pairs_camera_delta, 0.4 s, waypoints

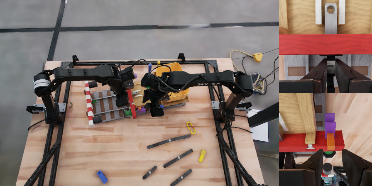R 25 56 916, -50 47 73, 21 88 -43, 23. L -83 10 1011, 24 38 89, 21 88 -43, 9. Camera 1017, -1 -43 -90

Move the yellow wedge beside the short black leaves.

R: position x=+0 y=+0 z=+0 rotation rx=+0.1 ry=+0.0 rz=+0.1 grip=+1 | L: position x=+2 y=+0 z=+1 rotation rx=+0.0 ry=+0.2 rz=-0.1 grip=+12
